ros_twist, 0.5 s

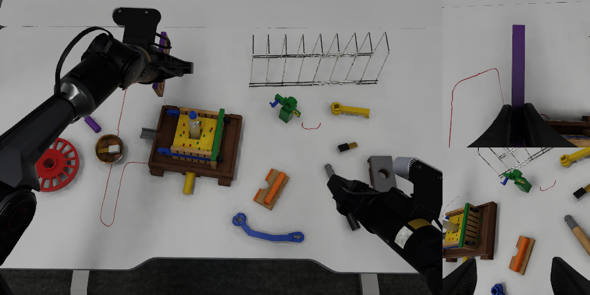R 219 -211 210, 70 32 -64, -12 -83 -54, 61. L 471 126 178, 55 -11 -83, -11 -99 6, 9. Camera -7 -10 853, 42 1 -91, 2 -100 -1

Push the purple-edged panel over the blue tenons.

right_twist: {linear: {x: 0.000, y: 0.000, z: 0.000}, angular: {x: 0.00, y: 0.00, z: 0.00}}
right_gripper: {position: 0.062}
left_twist: {linear: {x: -0.084, y: 0.014, z: -0.071}, angular: {x: 0.07, y: 0.17, z: -0.04}}
left_gripper: {position: 0.000}
